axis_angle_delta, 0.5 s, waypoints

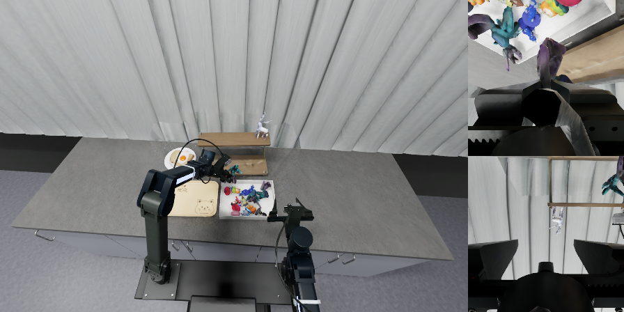R 244 -236 276, 100 3 -6, -3 100 -1, 84. L 434 5 171, 32 -62 -71, 74 63 -22, 11. Camera -107 -34 987, 63 2 -77, 2 -100 0

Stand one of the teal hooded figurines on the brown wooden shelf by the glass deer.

left position: 2.6 -0.4 4.5; rotation: -0.10 -0.99 -0.08 17.5; gripper: 0.0
